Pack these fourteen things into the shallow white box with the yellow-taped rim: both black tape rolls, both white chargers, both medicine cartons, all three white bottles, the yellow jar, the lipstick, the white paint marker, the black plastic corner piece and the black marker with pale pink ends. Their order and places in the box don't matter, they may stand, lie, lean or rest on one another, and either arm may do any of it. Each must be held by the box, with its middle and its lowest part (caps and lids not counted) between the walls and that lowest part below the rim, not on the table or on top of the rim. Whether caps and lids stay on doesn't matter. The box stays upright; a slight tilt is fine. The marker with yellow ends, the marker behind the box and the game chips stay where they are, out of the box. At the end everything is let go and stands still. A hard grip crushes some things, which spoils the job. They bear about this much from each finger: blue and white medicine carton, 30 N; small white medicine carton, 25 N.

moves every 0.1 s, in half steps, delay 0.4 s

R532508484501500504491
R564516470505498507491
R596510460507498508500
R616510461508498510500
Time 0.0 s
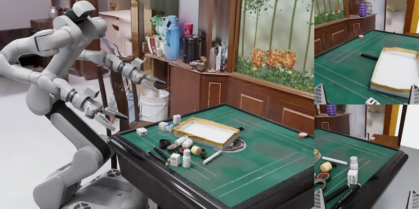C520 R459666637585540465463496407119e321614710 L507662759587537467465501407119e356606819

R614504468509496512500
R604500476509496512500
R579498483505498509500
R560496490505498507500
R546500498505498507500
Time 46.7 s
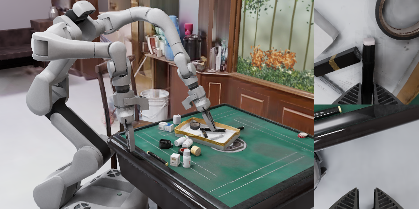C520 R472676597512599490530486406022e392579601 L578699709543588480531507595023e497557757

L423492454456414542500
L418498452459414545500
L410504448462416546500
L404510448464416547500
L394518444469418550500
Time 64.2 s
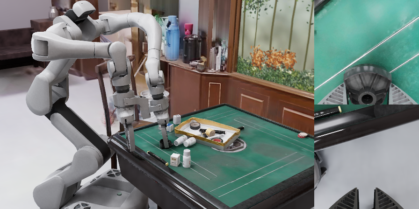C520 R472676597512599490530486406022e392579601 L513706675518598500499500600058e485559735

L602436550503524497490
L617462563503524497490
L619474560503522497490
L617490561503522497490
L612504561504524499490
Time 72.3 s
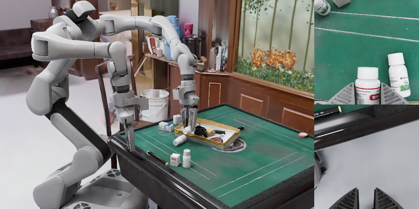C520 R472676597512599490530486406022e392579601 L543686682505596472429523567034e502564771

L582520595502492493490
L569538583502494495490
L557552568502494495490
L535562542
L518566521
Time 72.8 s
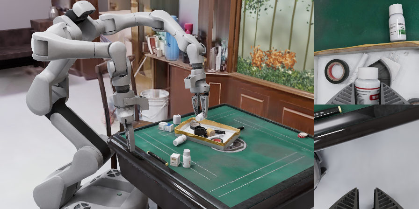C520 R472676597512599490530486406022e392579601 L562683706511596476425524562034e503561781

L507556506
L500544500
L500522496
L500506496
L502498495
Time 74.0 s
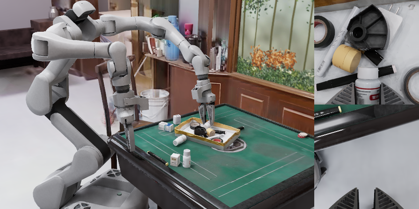C520 R472676597512599490530486406022e392579601 L570700717514596478424525560034e504568783

hold
L493466503500500500514
L484434508501500497512
L453428488506496487511
L416436459509494479500
L393456435511494479500
L387478431511494479500
L383494426510498481500
L380506429511498483500
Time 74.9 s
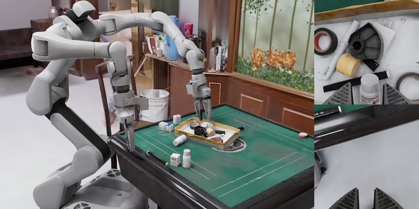C520 R472676597512599490530486406022e392579601 L559689712521596481426529560044e502561784

L394512444509498490500
L407516458507500495500
L448512481
L477510500e494498479
L496504506e496490489
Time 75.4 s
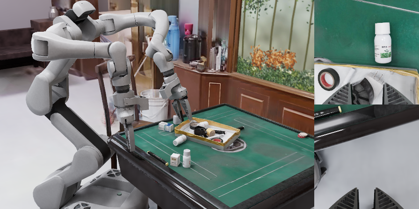C520 R472676597512599490530486406022e392579601 L533685693537592488429537560044e501559770

L504496500
hold
L500502504
L500502504
L500502504
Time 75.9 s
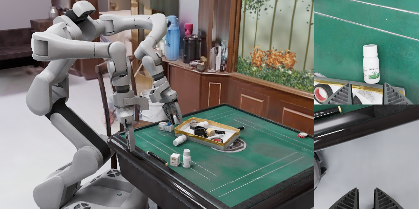C520 R472676597512599490530486406022e392579601 L526686690538592489429537561044e500561762

hold
hold
hold
hold
L507528495500496500507
L510556488500492500507
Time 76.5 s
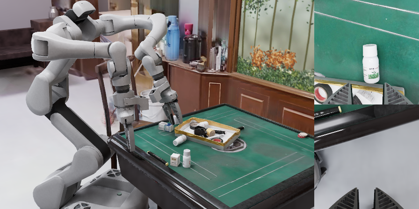C520 R472676597512599490530486406022e392579601 L526687691538592490429536561044e500563761

L506572487500492500500
L507574489502492499500e491546459
L508564493502494499500e489530464
L508552486498496501500
L507540491
L505534496
L504518494e495498487
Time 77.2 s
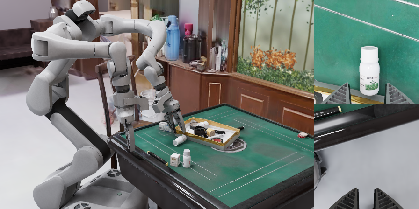C520 R472676597512599490530486406022e392579601 L530701689540591493425537556050e500571755

L498508494e496492489
L501496491
L498498494
hold
hold
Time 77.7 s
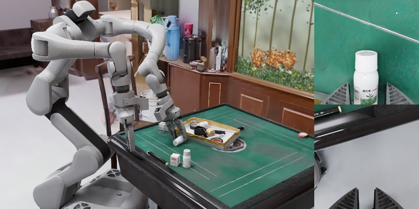C520 R472676597512599490530486406022e392579601 L531708688539592493424536554050e498574752

L499500498501502502460
L499500498501502502460
L502498499500500500468
L500500500500500500468
L500500500500500500469
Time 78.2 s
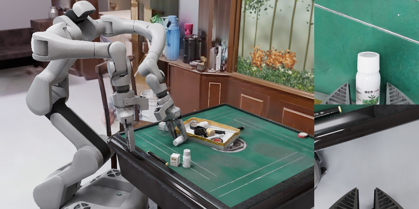C520 R472676597512599490530486406022e392579601 L531708688539592493425536555033e498574751

L500462500
L500424500
L506384500
L510364503
L558382502502500495490e471388502
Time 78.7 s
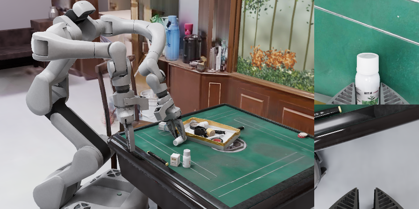C520 R472676597512599490530486406022e392579601 L531706687538592493425536555033e498569752

L603410502504500492490e465406487
L633434489501502491490
L641458488504504492490
L636492494504502494490
L633512491504502494490
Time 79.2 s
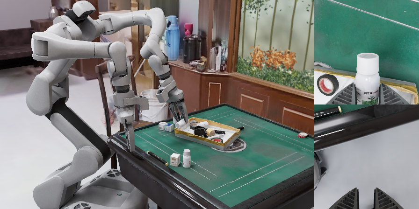C520 R472676597512599490530486406022e392579601 L540681689539592495425535556033e495554753

L584562496
L537598497
L504606500
L496594501
L496572500
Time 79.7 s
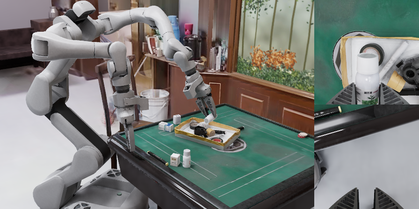C520 R472676597512599490530486406022e392579601 L573679688545589497428538558033e492556746

L496556500
L497530499
L497512499
hold
hold
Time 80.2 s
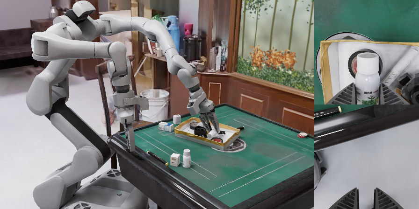C520 R472676597512599490530486406022e392579601 L574699688544590498427537558032e493570741

hold
L489472504502510499514
L477442506504518499512
L465428481509550495511
L455432455512580491500
L437448429513590489500
L434456420513590484500
